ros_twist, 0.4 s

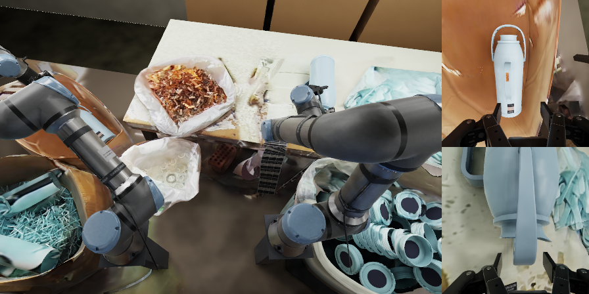R 476 -524 70, 20 -57 -80, -19 -82 54, 64. L 696 736 50, 6 -27 -96, 74 -63 22, 63. Camera -169 -45 998, 49 -2 -87, -4 -100 0

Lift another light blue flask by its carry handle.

right_twist: {linear: {x: 0.000, y: 0.000, z: 0.000}, angular: {x: 0.00, y: 0.00, z: 0.00}}
right_gripper: {position: 0.024}
left_twist: {linear: {x: -0.018, y: -0.064, z: 0.031}, angular: {x: 0.02, y: -0.12, z: -0.09}}
left_gripper: {position: 0.064}
